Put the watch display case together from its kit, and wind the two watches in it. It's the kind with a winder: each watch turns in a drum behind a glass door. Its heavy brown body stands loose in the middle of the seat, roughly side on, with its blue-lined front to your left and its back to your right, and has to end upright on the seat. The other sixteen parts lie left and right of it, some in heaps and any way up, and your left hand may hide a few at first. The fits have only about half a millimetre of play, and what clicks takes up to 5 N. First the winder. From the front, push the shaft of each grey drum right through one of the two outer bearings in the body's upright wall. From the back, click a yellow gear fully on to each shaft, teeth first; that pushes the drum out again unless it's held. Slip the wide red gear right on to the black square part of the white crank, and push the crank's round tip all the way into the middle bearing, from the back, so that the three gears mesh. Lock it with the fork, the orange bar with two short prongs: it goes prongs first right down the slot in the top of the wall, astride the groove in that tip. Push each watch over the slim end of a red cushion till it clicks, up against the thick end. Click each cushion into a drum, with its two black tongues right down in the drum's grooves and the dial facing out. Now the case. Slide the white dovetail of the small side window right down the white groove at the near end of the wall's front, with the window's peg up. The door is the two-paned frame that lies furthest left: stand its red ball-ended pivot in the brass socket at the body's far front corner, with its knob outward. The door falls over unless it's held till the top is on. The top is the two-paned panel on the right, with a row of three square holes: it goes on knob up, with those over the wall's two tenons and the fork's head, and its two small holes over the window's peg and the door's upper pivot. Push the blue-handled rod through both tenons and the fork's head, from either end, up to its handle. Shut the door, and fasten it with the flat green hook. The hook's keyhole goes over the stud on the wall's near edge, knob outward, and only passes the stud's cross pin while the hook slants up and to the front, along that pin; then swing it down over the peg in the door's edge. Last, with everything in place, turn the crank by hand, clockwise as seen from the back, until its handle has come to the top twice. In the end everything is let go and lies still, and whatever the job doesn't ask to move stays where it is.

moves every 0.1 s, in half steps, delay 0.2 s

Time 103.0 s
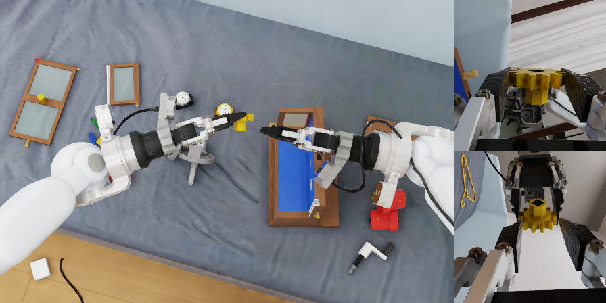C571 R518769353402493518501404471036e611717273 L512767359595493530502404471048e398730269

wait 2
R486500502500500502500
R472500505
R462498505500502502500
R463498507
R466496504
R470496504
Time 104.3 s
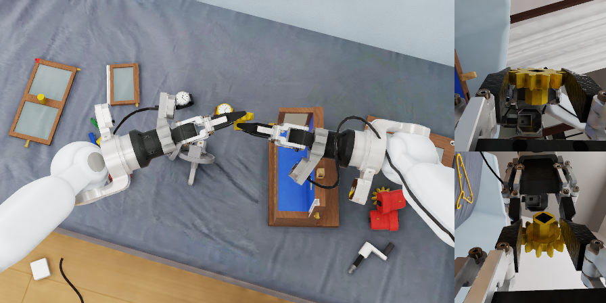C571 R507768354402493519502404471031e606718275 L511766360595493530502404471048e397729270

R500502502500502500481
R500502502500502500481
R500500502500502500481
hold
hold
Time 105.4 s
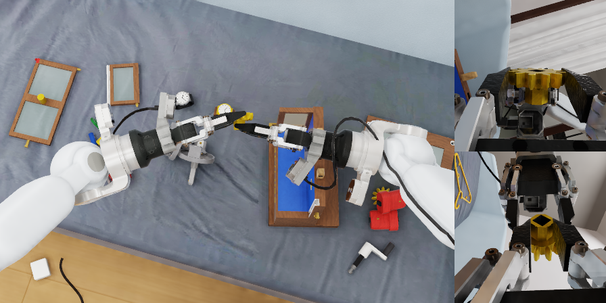C571 R506768354402492519502404471020e606719275 L511766360595493530502404471053e397728271

L499504502
hold
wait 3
L484502496
L471504491
L476504494
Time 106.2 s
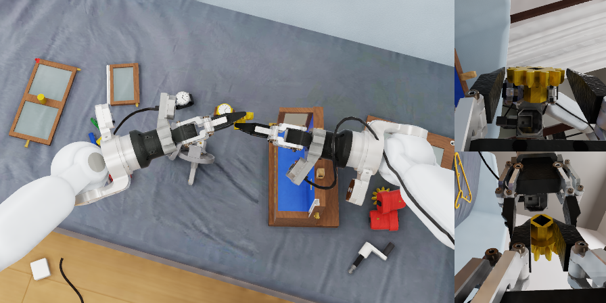C571 R506768354402492519502404471020e606719275 L511766359595493530502404471058e397728270

L478502495
L478500493
L475502492
L480502495
L487500497
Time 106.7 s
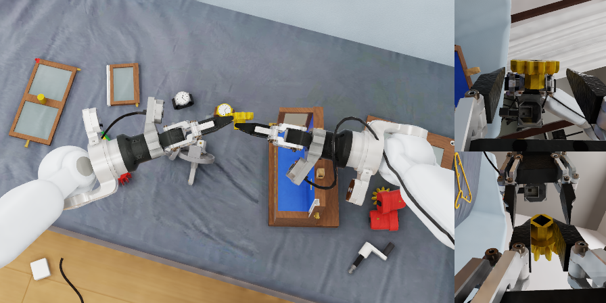C571 R506768354402492519502404471020e606719275 L506767358595493530502404471058e395726269

L487500497
L484502496
L483502496
L485502498
L489500499
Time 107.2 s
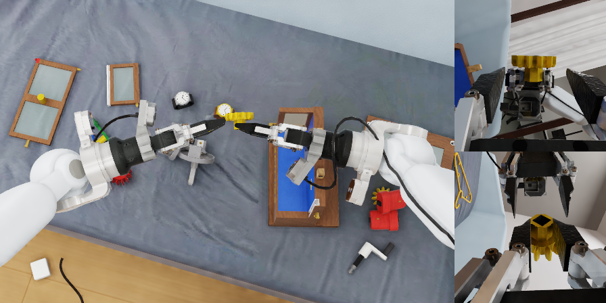C571 R506768354402492519502404471020e606719275 L502767356595493530502404471059e393724268

L496500499e495490505
hold
hold
hold
hold
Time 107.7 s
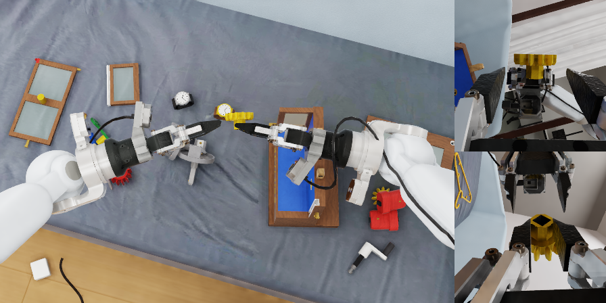C571 R506768354402492519502404471020e606719275 L501767356595493530502404471059e392723269

L498502500505504503500
L496508501508508508500
L493516506514512513500
L491520506518516516500
L488522511523520517500
L489524513523522519500
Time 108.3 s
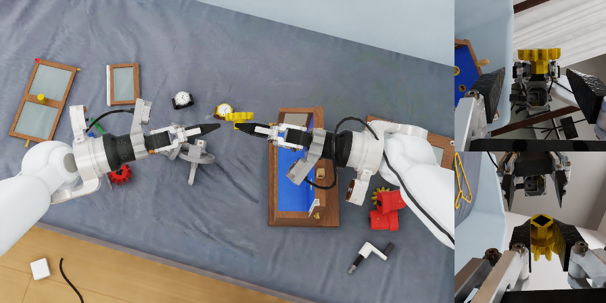C571 R506768354402492519502404471020e606719275 L500770356598498521507408461059e394722272

L489524515524520521500
L491522513524520521500
L490522511524520521500
L491522513524520521500
L491522513525520518538
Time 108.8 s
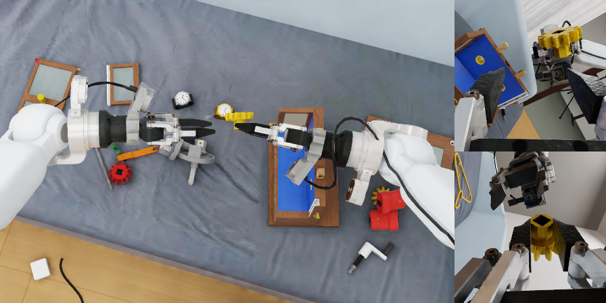C571 R506768354402492519502404471020e606719275 L497776357599512504512419442059e397721281

L491520513525522518538
L490526511524522521527
L489526515524520521509
L487530514523520519500
L485534514523522519500
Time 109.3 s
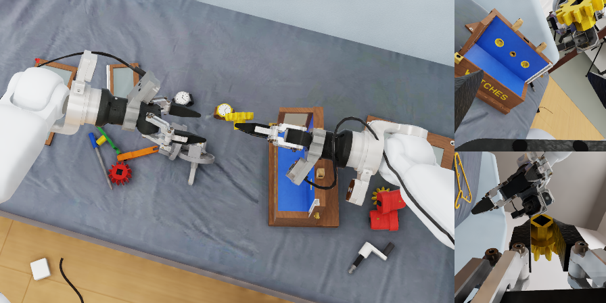C571 R506768354402492519502404471020e606719275 L494783359594533489512439422096e403718290

L483540515524522521500
L484542517524522521500
L482546517524522521500
L480550518523522519500
L478552518523522519500
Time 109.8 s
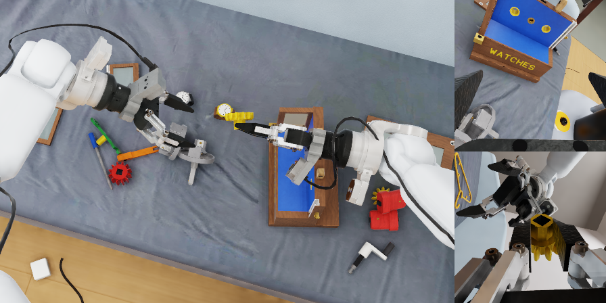C571 R506768354402492519502404471020e606719275 L490793362584551480505457410096e408716297

L476554519524520521500e524484529
L476556520524520521500e523484527
L471562518524522521500
L474564519524522521500
L472566520524522521500
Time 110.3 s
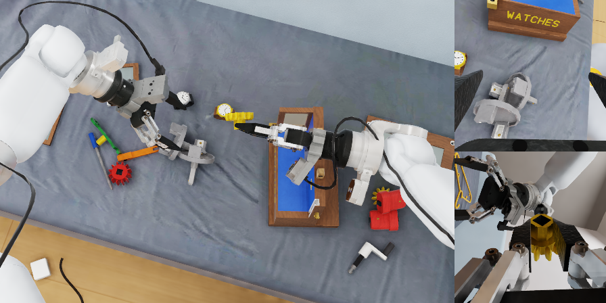C571 R506768354402492519502404471020e606719275 L483807366569569479493478403096e414714304

L476560520521520519500
L479552516517516516500
L485540512513512511500
L486534510511510510500
L487528507510508508500
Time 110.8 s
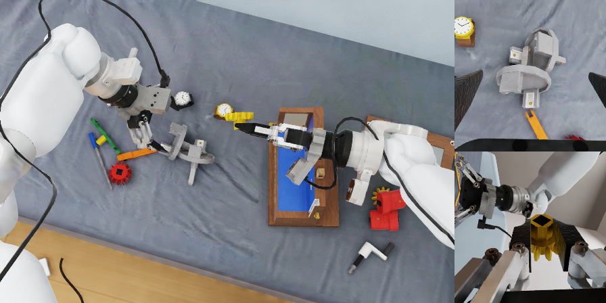C571 R506768354402492519502404471020e606719275 L477821371553583483478494403096e420715308

L491522506508508506500
L493518504505506505500
L495516505505504503500
L495514503505504503500
L492516502503504505500
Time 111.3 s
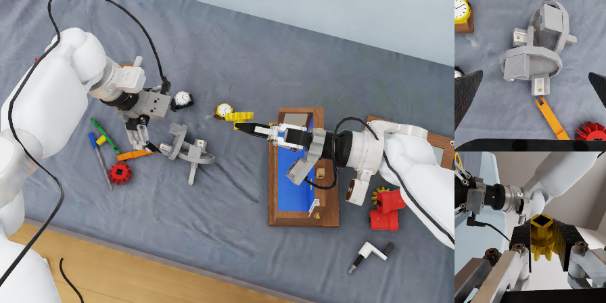C571 R506768354402492519502404471020e606719275 L474828373547587486472500404096e422716308

L494516501503504505500
L497512503503504503500
L498506500
hold
hold
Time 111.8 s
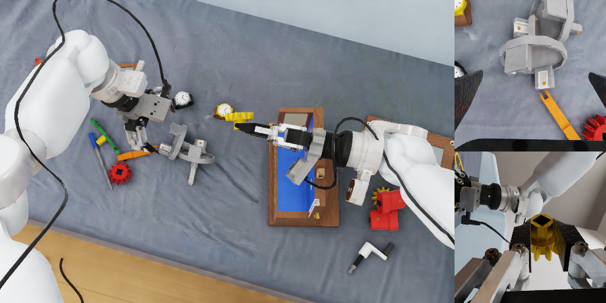C571 R506768354402492519502404471020e606719275 L472830373544589487469502405096e424716309

hold
L506514500
L512528499
L517536494
L514538490
L513532493
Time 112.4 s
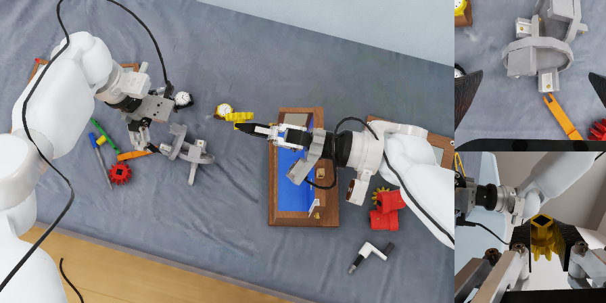C571 R506768354402492519502404471020e606719275 L474833374544589488469502405096e426718309

L509528494
L507524494
L507520494
L503512495498498500460
L501506496498498500460
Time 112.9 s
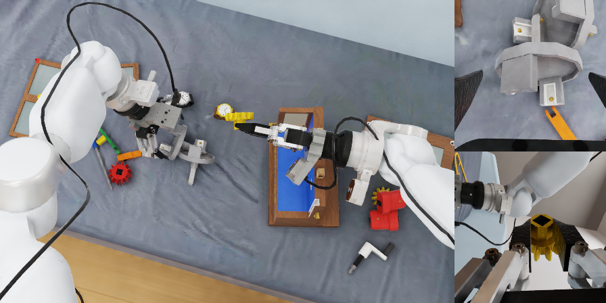C571 R506768354402492519502404471020e606719275 L477840373544589487469502405096e432722310

L497504497498500500460
L500504498500500500460
L500502498500500500460
L500502498500500500460
L497502497
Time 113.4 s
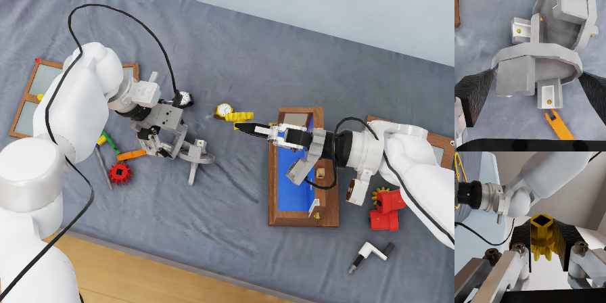C571 R506768354402492519502404471020e606719275 L477840373544589487469501405078e434722310

L497502497
L500502498
L500502498
L498490499
L498476499
L500456502
L506440507
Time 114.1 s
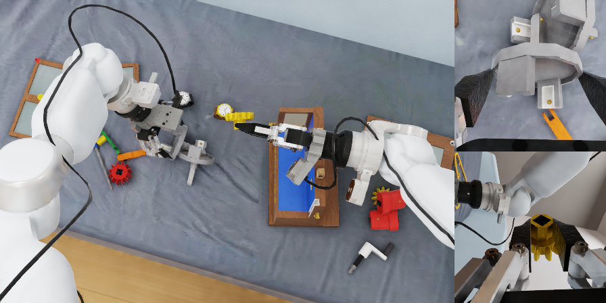C571 R506768354402492519502404471020e606719275 L477840372544589487469501405078e432722310

L508440508
L508448508
L506468507
L506482509
L506490507
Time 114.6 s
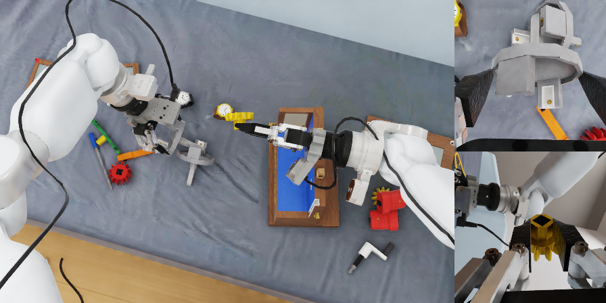C571 R506768354402492519502404471020e606719275 L476830371543589486469500405078e423716308

L506492507
L506492507
L504492507
L504492507
L501496506
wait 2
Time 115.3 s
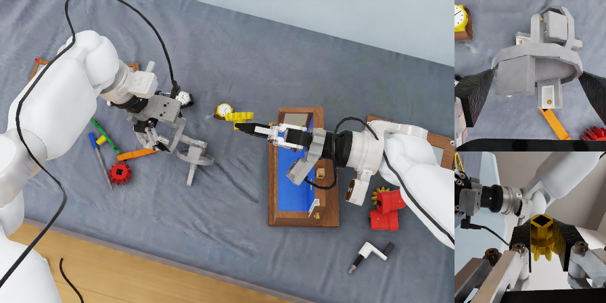C571 R506768354402492519502404471020e606719275 L477829372544589487469501405078e422715308

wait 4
R502500501495504503490 L502490501506498499490
R504498501489508505490 L504480501513498495490
R504498501480512509490 L503468497522498490490
R504494501475516515490 L503464495528498487490
R506496500473518517490 L514460490531498484490
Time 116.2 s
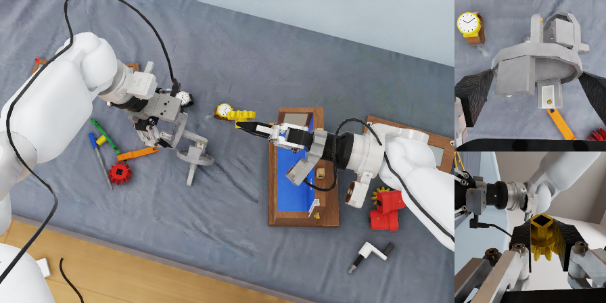C571 R507768356404490526504402479020e609720272 L478824374548588497471512405078e415713305

R508496498471520518490 L522462488533498483490
R508494498470520518490 L534468481533498483490
R505492497470520518490 L542474479533496483490
R506494499471520518490 L554482476533496483490
R506492499471520518490 L558488475533498483490
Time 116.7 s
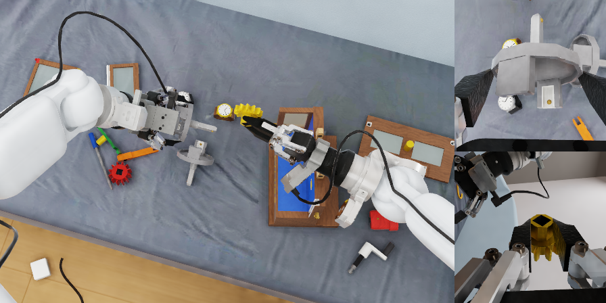C571 R510767357412486546517401502020e616723264 L485815375560576525479545413078e400710294

R508494498471518518490 L565494473533498483490
R507492496471518518490 L569500472531498484490
R503494497482510511490 L549506473518500489490e506532482
R501494496485508512490 L551512473515500492490e513538484
R509496504481512515490 L558506485522496490490
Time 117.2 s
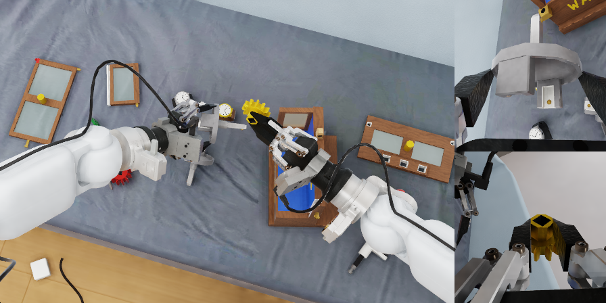C571 R512766358422487562531407520020e620725257 L499812372567559545488568428078e397713288

R508498498481510515490 L570510474519498487490
R510496498482510517490 L569516472518498489490
R516496500478510520490 L566520477520498491490
R510498498483508515490 L554518478515500492490
R514496498482508519490 L545518480511498493490
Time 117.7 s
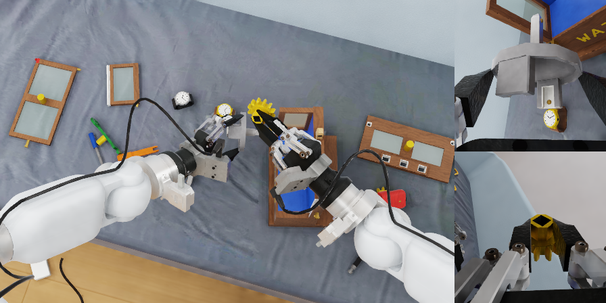C571 R515765359430488571546417531020e622727253 L514813369571543556497582442078e403724286

R521496501478510526490 L545512489511498495490
R527498501474510529490 L550512485
R527498499474508529490 L543508491
R529496499479508530490e504516468 L522504497
R531498500479508532490e502518467 L508500498e504510493
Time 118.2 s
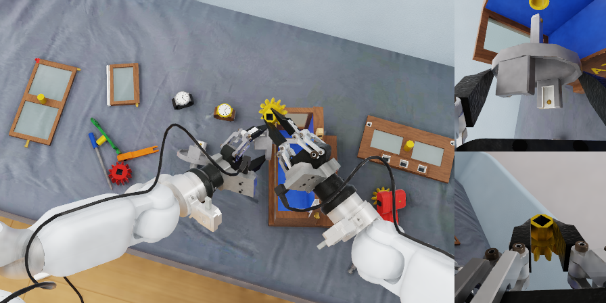C571 R521765360439490579565436541020e624728248 L526815366572534560501586449078e411732285

R537504501478508535490 Le500506492
R541502500479508532490
R547504498481508532490 L501502498
R551506497482506534490 L501502498
R559512497482506534490
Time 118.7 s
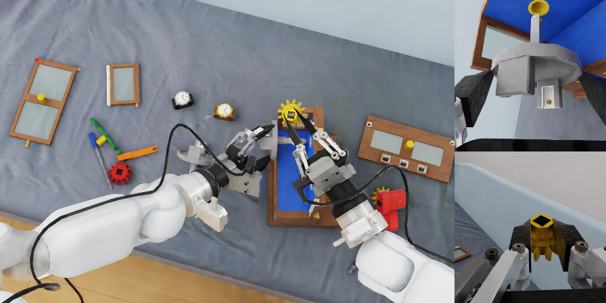C571 R531765360449489585582466545020e626731241 L528815366572534560501586450078e412734285

R565512498482508534490e506516451
R571516496484508533490e502522444
R575516495484510535490
R549512498491506521490
R541512500493504520490
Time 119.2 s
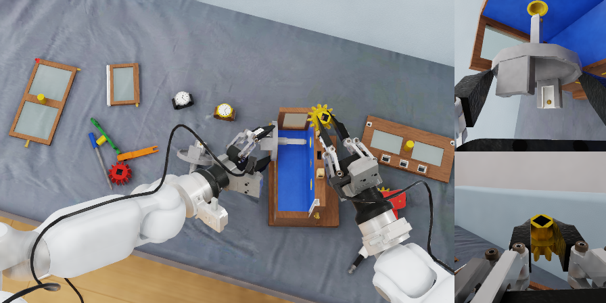C571 R546768360458489590590501543020e627733232 L528816366572534560501586449078e412734285

R548516502487506530490e487526458
R553524505486508534490e479538452
R549524506487510538490
R532528511488510536490
R518528514488508536490e457546476
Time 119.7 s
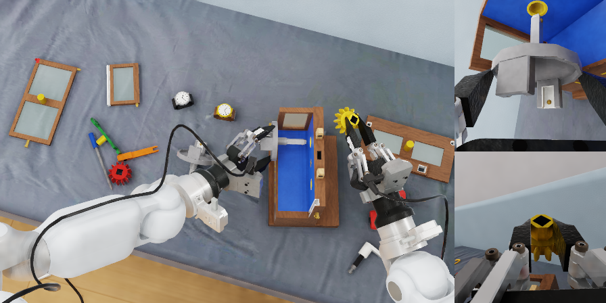C571 R560773361467489594588532535020e625738224 L528816366572534560501586450078e412734285

R510530516491508537490e444556473
R515532517491510539490
R512542515491508539490
R510542514491508539490e436548483
R513550509491508539490e429550479
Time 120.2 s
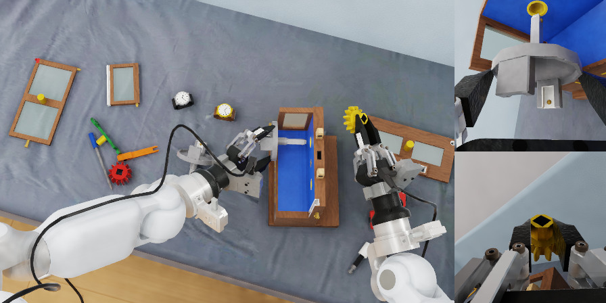C571 R564780365478488597574563525020e614748220 L528816366572534560501586450078e412734285

R518554506494510541490
R519560503491510537490
R515560502489508538490
R515556500487504536490e458522488
R514554498482502535490e467516486
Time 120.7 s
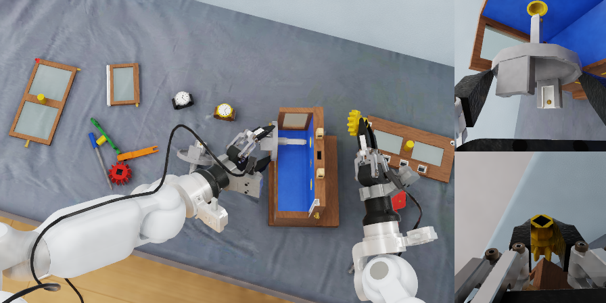C571 R567792367487489599552584516020e602756218 L528816366572534560501586450078e412734285

R518548498480500534490
R514542497477496531490
R514536497474494527490
R516532496474494527490
R513528495475492525490
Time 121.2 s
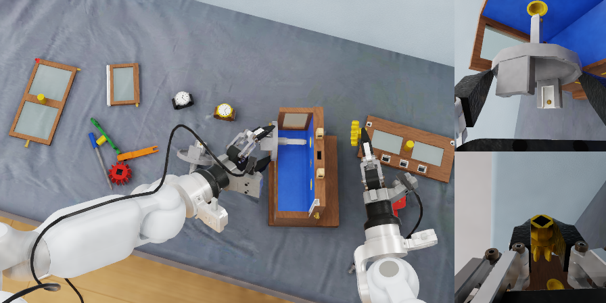C571 R570806366488505599524597498020e598758215 L528816366572534560501586450078e412734285

R513528495477492524490
R514520498482494519490
R513514503486496516490
R500510502488498511490
R494506501492498508490
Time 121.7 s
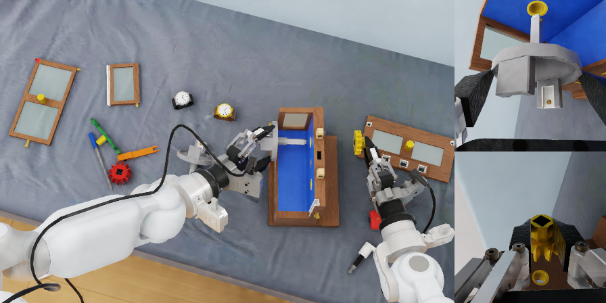C571 R572814365478522595504598478020e603756214 L528816366572534560501586450078e412734285

R484498502
R487494505e485508500
R483494504e483508498
R482496501
R482498501
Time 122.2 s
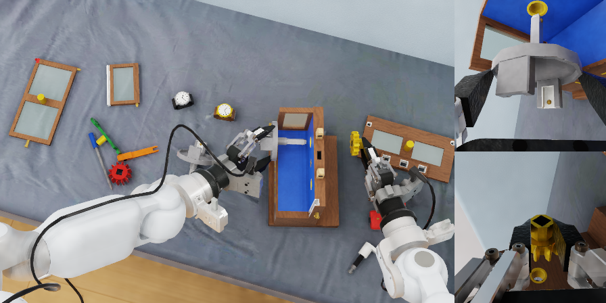C571 R570816365476526594500596473020e603756214 L528816366572534560501586450078e412734285

R486498502
R490498501
R494500500
R496500499
R496500499
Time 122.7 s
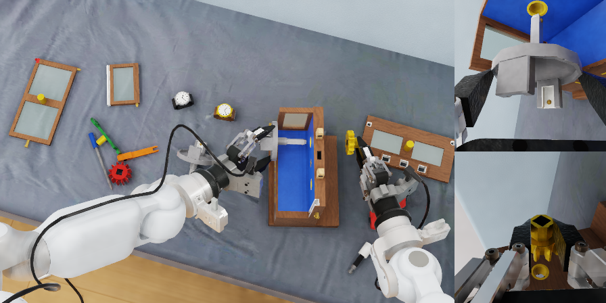C571 R568816365476526594500596473020e601756214 L528816366572534560501586450078e412734285

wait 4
L502500500
L505500497502500500490
L506500499
L506502499
L504502499
L506502499
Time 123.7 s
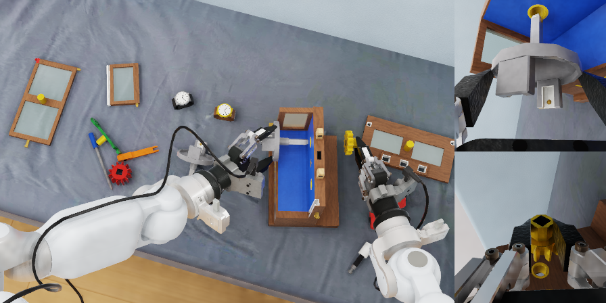C571 R568816365476526594499596473020e601756214 L529815365572534560501587450078e412734285

L506502499
L506500499
L504500501
L506500500
L508500500
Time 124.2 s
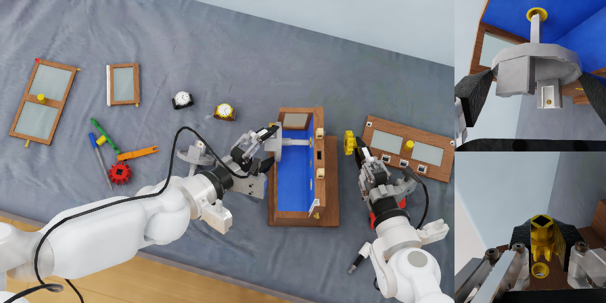C571 R568816365476526594499596473020e601756214 L530816365572534561501587450078e413735285

L506500500
L515500500
L523500500
L531498498
L529500499
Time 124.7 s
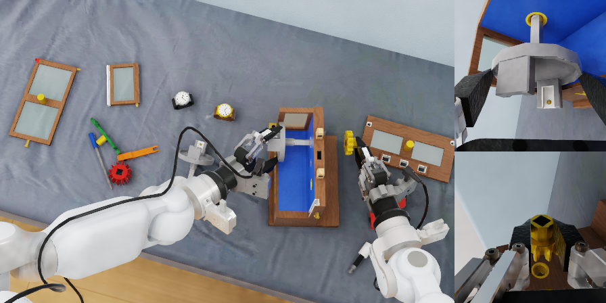C571 R568816365476526594499596473020e601756214 L532816365572534561501587450078e415736285

L529500501
L529500501
L527500499
L522500498
L518500499
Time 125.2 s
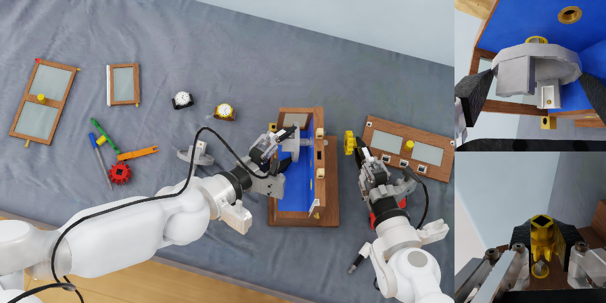C571 R568816365476526594499596473020e601756214 L540815365572534561501587450078e419738286

L512500499
L510500499
L513502501
L512500499
L510500499
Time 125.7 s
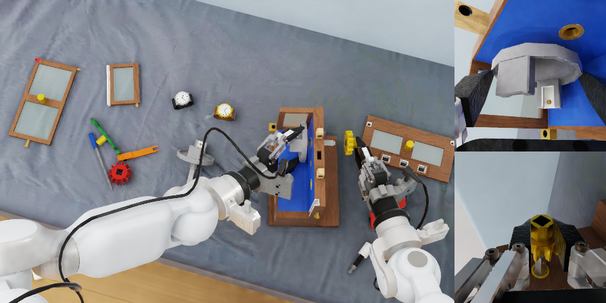C571 R568816365476526594499596473020e601756214 L543815365572534561501587450078e421739287

L508500500
L508500500
hold
hold
hold
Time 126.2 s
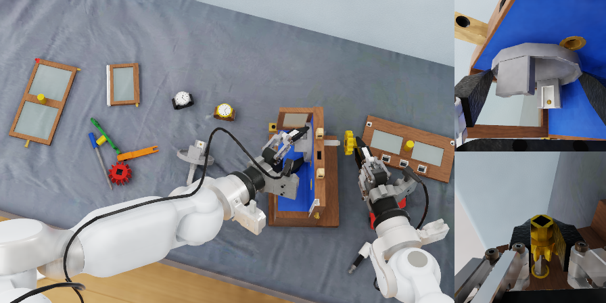C571 R568816365476526594499596473020e601757214 L545815365572534561501587450078e423740287

R494500501500502498507
R486502502
R484502500
R489504499
R496502499
R494502500
R494502500
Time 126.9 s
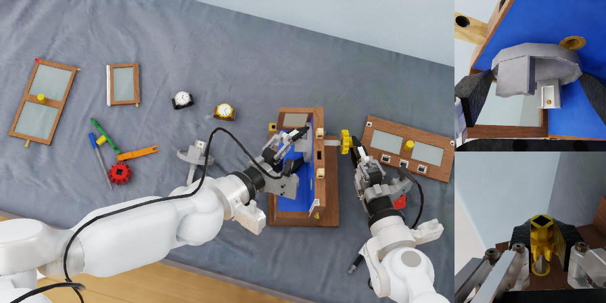C571 R566816365477526594500596474020e600757214 L545815365572534561501587450078e423740287

R494502500
R494502500
R494504500
R491502498
R491502498
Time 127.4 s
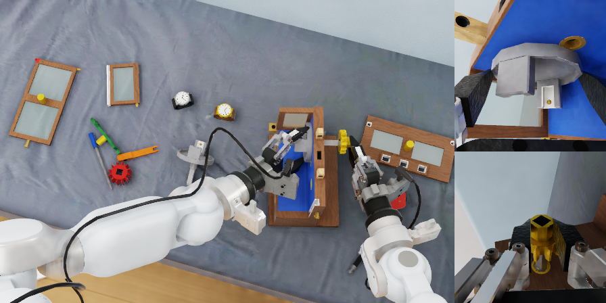C571 R565816365477526594500596473020e599757214 L545815365572534561501587450078e423740287

R487502499
R488500501
R488500501
R490500501
R490500501
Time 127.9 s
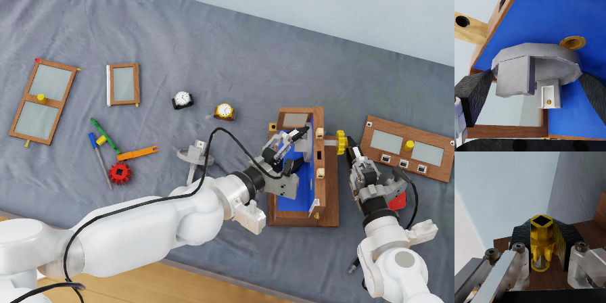C571 R564816365478526594500596473020e599758214 L545815365572534561501587450078e423739287

R490500501
R492500500
R494500500
hold
hold
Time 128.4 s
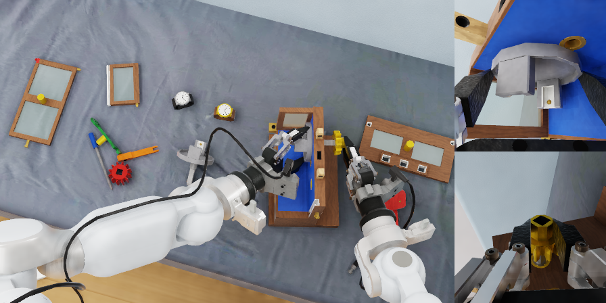C571 R562816365477526594500596473020e598758214 L545815365572534561501587450078e423739287

hold
R500500500500502500500
R496500499500506498500
R493500498500508498500
R489500499500506500500
R487500499500506500500
R489500499500506498500
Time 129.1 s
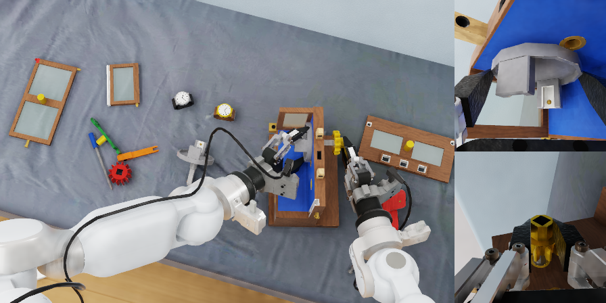C571 R561816365480527594500596473020e597758214 L545815365572534561501587450078e423739287

R485500498
R481500499
R490500501
R487500499
R487500499
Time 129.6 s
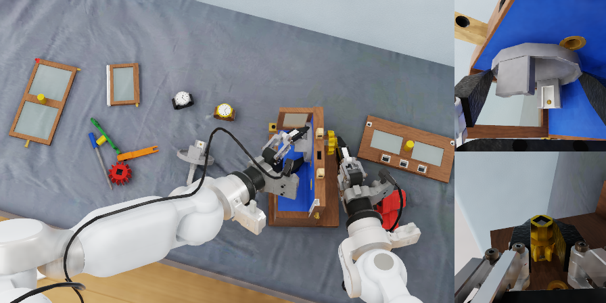C571 R558816365483527595500596473020e594760214 L545815365572534561501587450078e423739287

R487500499
R487500499
R487500499
R487500499
R494500500
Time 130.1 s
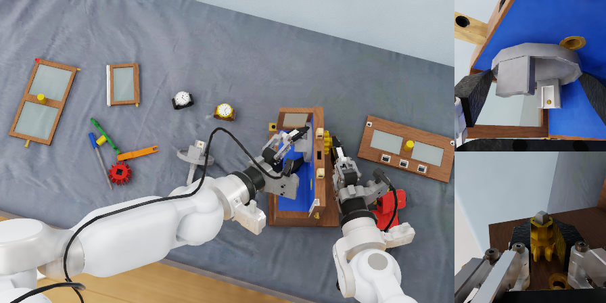C571 R556816365483527595500596473020e593760214 L545815365572534561501587450078e423739287

R494500500
R494500500
R494500500
R494500500
R494500500
R494500500
R494500500
R494500500
R494500500
R494500500
R494500500
R494500500
R498500500500500500514 L502500500500500500514
R502500500500500500510 L502500500500500500510
R508500500500502500507 L502500500500500500508
